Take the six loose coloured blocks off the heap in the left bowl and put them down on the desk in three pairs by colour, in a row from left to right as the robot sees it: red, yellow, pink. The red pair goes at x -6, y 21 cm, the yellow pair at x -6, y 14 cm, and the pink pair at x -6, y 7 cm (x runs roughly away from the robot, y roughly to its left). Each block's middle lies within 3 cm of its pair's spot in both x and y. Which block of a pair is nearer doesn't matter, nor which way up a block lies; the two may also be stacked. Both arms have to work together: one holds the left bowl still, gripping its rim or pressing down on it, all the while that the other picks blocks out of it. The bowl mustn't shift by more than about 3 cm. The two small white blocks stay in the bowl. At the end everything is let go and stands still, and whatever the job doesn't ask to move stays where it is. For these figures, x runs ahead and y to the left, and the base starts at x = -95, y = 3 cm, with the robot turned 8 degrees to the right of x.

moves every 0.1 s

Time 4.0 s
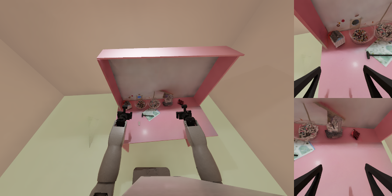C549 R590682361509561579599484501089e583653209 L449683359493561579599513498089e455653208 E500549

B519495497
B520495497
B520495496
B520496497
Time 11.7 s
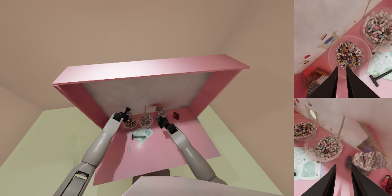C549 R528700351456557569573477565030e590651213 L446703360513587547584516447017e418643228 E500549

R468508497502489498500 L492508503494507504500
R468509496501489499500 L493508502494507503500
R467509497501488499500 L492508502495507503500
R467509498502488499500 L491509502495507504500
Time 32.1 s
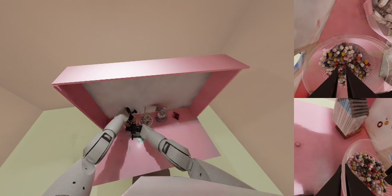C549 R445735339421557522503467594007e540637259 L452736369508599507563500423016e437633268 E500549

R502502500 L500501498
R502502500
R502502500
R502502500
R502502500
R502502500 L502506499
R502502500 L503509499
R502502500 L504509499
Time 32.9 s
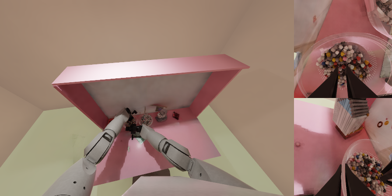C549 R445735339421557522503467594007e540637259 L452738368508599506564500423016e438633269 E500549

R502502500 L506507500
R502502500 L506506501
R502502500 L504506502
R502502500 L504505502
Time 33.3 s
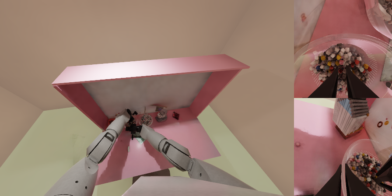C549 R445735339421557522503467594007e540637259 L453742367508599506563499423016e440633269 E500549

R502502500 L504502503
R502502500 L503500503
R502502500 L502499503
R502502500 L501499503
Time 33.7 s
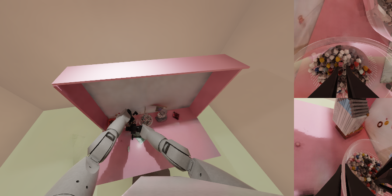C549 R445735339421557522503467594007e540637259 L453742367508599506563499423016e441633270 E500549

R502502500 L501499502
R502502500 L501499502
R502502500 L501499502
R502502500
R502502500
R502502500
R502502500
R502502500
R502502500 L501500502
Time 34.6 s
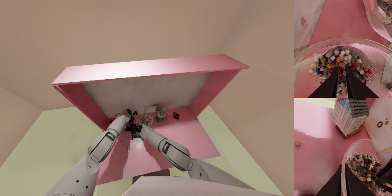C549 R445735339421557522503467594007e540637259 L454742367508599506563500423016e442633270 E500549

R502502500 L502500503
R502502500 L503503503
R502502500 L503507503
R502502500 L502507501
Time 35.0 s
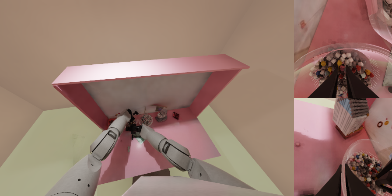C549 R445735339421557522503467594007e540637259 L454743368508599506563500423016e444632272 E500549

R502502500 L502504500
R502502500 L501502500500500500495
R502502500 L500501499500499500495
R502502500 L500501498500500500495
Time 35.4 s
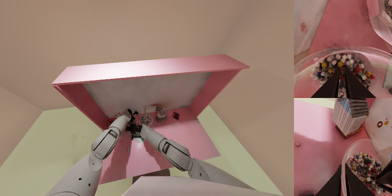C549 R445735339421557522503467594007e540637259 L455744369508599507563500423010e446632273 E500549

R502502500 L500501498500500500495
R502502500 L499502498499500500495
R502502500 L498502498499500500495
R502502500 L499501499500500501495
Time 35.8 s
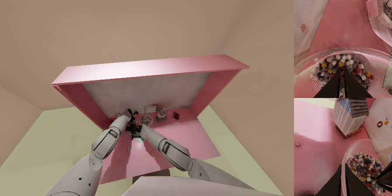C549 R445735339421557522503467594007e540637259 L455744369508599507564500423006e445632273 E500549

R502502500 L499500499500500500495
R502502500 L498490497500500500506
R502502500 L498479498
R502502500 L493461497
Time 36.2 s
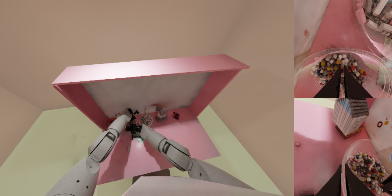C549 R445735339421557522503467594007e540637259 L457738368509599507563499423007e440633269 E500549

R502502500 L487447497
R502502500 L487463499
R502502500 L489486500
R502502500 L495500499
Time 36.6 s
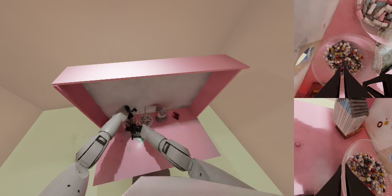C549 R445735339421557522503467594007e540637259 L452726368508599507564500423007e429633264 E500549

R502502500 L502501499
R502502500 L502501499
R502502500 L502499500
R502502500 L502499500
R502502500
R502502500
R502502500
R502502500 L492494491500503499500
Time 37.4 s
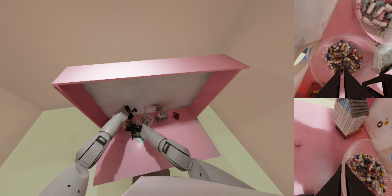C549 R445735339421557522503467594007e540637259 L454726367509599507563500422007e428633263 E500549

R502502500 L483487481501507497500
R502502500 L471484475501508497500
R502502500 L459486473501507499500
R502502500 L461486474501507499500
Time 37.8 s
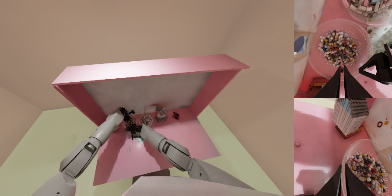C549 R445735339421557522503467594007e540637259 L446720358514599507554498416007e415633254 E500549

R502502500 L470485473502508498500
R502502500 L475487472502508497500
R502502500 L477489468501508497500
R502502500 L477492465501508498500
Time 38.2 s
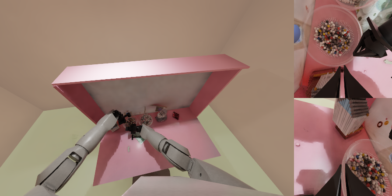C549 R445735339421557522503467594007e540637259 L439715347520598508543499410007e402629243 E500549

R502502500 L477493464501508498500
R502502500 L479495464501508498500
R502502500 L481496463501508498500e476489468
R502502500 L483496462501508497500e477488468
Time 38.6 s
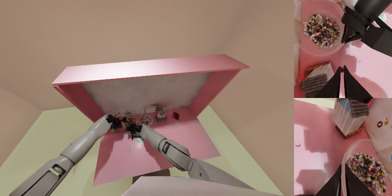C549 R445735339421557522503467594007e540637259 L433712334525596508532500405007e391625231 E500549

R502502500 L485497461500508497500
R502502500 L485502461500508498500
R502502500 L487506462501508498500
R502502500 L493514467501507498500
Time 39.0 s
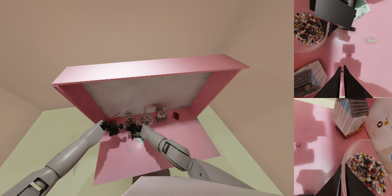C549 R445735339421557522503467594007e540637259 L430713320530595506521499402007e385620221 E500549

R502502500 L498522470501507498500
R502502500 L505527478501504499500
R502502500 L509531483
R502502500 L513533487
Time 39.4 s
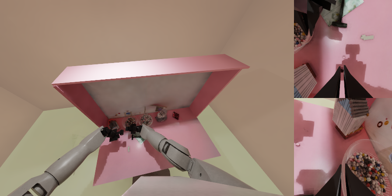C549 R445735339421557522503467594007e540637259 L431723312532595506516501401006e386622216 E500549

R502502500 L515534488
R502502500 L512534491
R502502500 L507532494
R502502500 L504521497
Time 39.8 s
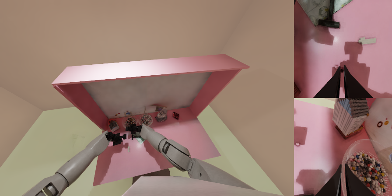C549 R445735339421557522503467594007e540637259 L436737306532595504516499401006e392628216 E500549

R502502500 L501516502
R502502500 L498515506
R502502500 L496515508
R502502500 L498512505
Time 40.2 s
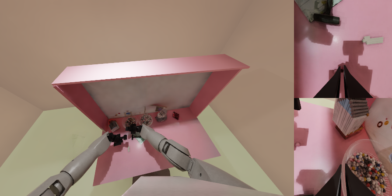C549 R445735339421557522503467594007e540637259 L435743308532595505517500401006e395630217 E500549

R502502500 L500510503
R502502500 L500509503
R502502500 L498507504
R502502500 L498506504
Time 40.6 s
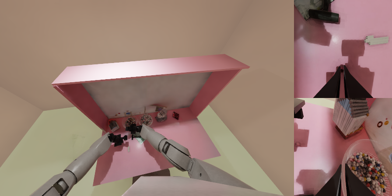C549 R445735339421557522503467594007e540637259 L435746308532595505517500401006e397632218 E500549

R502502500 L498507504
R502502500 L499507503
R502502500 L500504503500500500514
R502502500 L500500503500500500511
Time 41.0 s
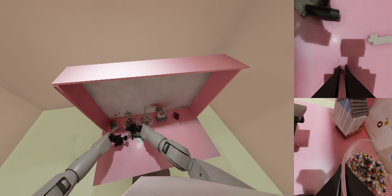C549 R445735339421557522503467594007e540637259 L435749308532595505517499401013e399633219 E500549

R502502500 L499499503501500500506
R502502500 L499499503
R502502500 L498499502
R502502500 L498499502
R502502500
R502502500
R502502500
R502502500
R502502500
R502502500
R502502500
R502502500
R502502500 L499486500
R502502500 L497471501
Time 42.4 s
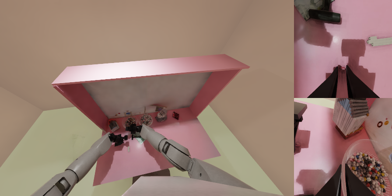C549 R445735339421557522503467594007e540637259 L436745308533594506516500401016e397632219 E500549

R502502500 L491463502
R502502500 L482464502
R502502500 L478467501
R502502500 L477470500
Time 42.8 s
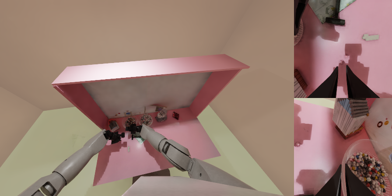C549 R445735339421557522503467594007e540637259 L431731310533594506516501401016e389625217 E500549

R502502500 L478471503
R502502500 L478471506
R502502500 L484474515
R502502500 L489476523
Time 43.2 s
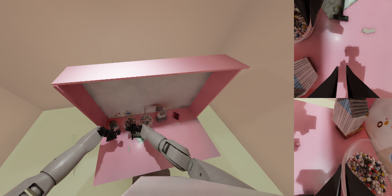C549 R445735339421557522503467594007e540637259 L423721314532595505516500401016e383619218 E500549

R502502500 L501482532
R502502500 L510488537
R502502500 L517493538500498500500
R502502500 L521497535499497500500
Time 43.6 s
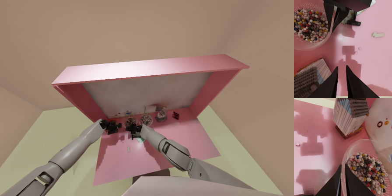C549 R445735339421557522503467594007e540637259 L426716327531595506518500402016e387622226 E500549

R502502500 L521497535499495500500
R502502500 L519497537500494501500
R502502500 L519498537500494501500
R502502500 L521499535499494501500
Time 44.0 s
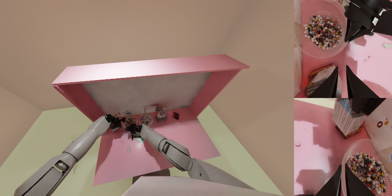C549 R445735339421557522503467594007e540637259 L432716341528596508526500403016e396627237 E500549

R502502500 L522502534499493501500
R502502500 L523505534499493502500
R502502500 L524509533499493502500
R502502500 L525510532500494501500
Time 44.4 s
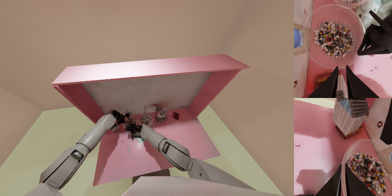C549 R445735339421557522503467594007e540637259 L439719353524597508535499406016e407630248 E500549

R502502500 L525512531500494501500
R502502500 L524514529499493501500
R502502500 L524517528499493501500
R502502500 L524517524499494501500
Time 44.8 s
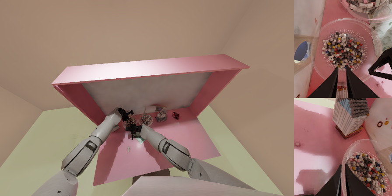C549 R445735339421557522503467594007e540637259 L446725364521597510544500410016e419633258 E500549

R502502500 L519511516499496501500
R502502500 L515511510
R502502500 L510513508500498500500
R502502500 L507514507
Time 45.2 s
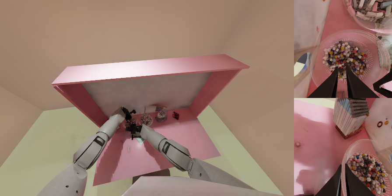C549 R445735339421557522503467594007e540637259 L450731368519598510547500412016e428633264 E500549

R502502500 L509511506500499500500
R502502500 L511507506500499500500
R502502500 L509505505
R502502500 L507505504
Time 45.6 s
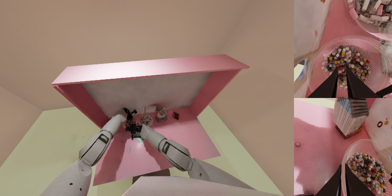C549 R445735339421557522503467594007e540637259 L453734370519598510549500413016e433633267 E500549

R502502500 L505506504
R502502500 L505506504500499500500
R502502500 L507505504
R502502500 L506502502
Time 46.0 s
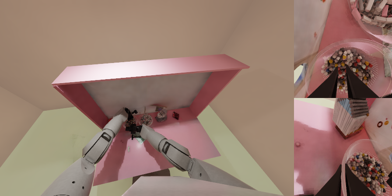C549 R445735339421557522503467594007e540637259 L454736371518598510549500413016e436632269 E500549

R502502500 L504500501
R502502500
R502502500
R502502500
R502502500
R502502500
R502502500
R502502500 L503504501
R502502500 L505507501
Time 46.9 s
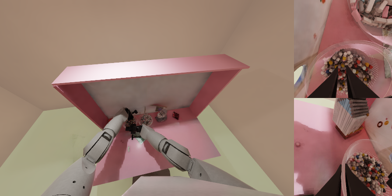C549 R445735339421557522503467594007e540637259 L454737371518598511549500413016e437632270 E500549

R502502500 L507508501
R502502500 L508508501
R502502500 L506507501
R502502500 L505506501
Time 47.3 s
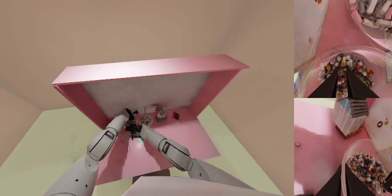C549 R445735339421557522503467594007e540637259 L456740371519598510549500413016e441632272 E500549

R502502500 L505506501
R502502500 L504505500
R502502500 L504502500
R502502500 L502500501
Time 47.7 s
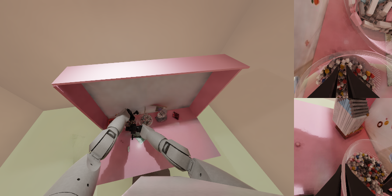C549 R445735339421557522503467594007e540637259 L457741371519598510549500413016e443631273 E500549

R502502500
R502502500
R502502500
R502502500
R502502500
R502502500
R502502500
R502502500
R502502500
R502502500
R502502500 L502505500
R502502500 L503510501
R502502500 L505508501
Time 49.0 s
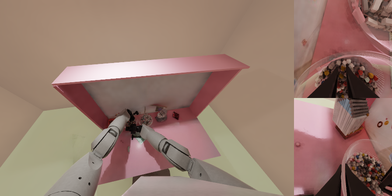C549 R445735339421557522503467594007e540637259 L457744372518598510550500413016e446630275 E500549

R502502500 L506503501
R502502499 L504501501500500500495
R502502500 L502501499499500500495
R502502500 L499501498499499500494
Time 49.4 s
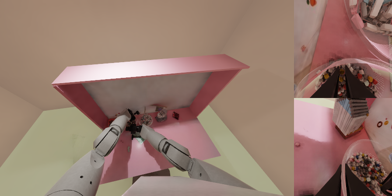C549 R445735339421557522503467594007e540637259 L459744372519598510549500413011e448630276 E500549

R502502500 L498501498500499500495
R502502500 L499501499500500500495
R502502500 L499501499500500500495
R502502500 L498500499500500500495
